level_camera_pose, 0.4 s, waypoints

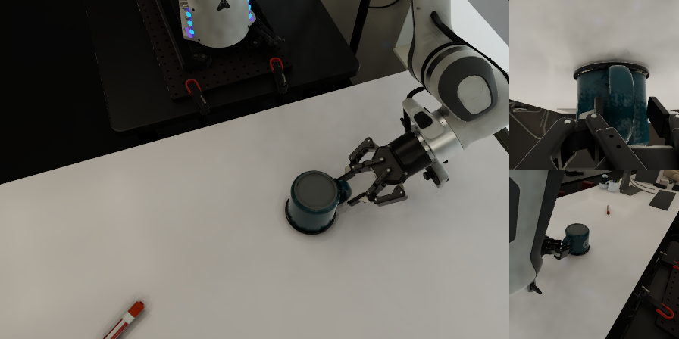R 183 769 403, -80 52 -30, 35 0 -94, 49. Camera 825, 0 86 51, 100 0 0
R546692351420552470535500406049

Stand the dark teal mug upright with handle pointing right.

R545693351421553470535500406008
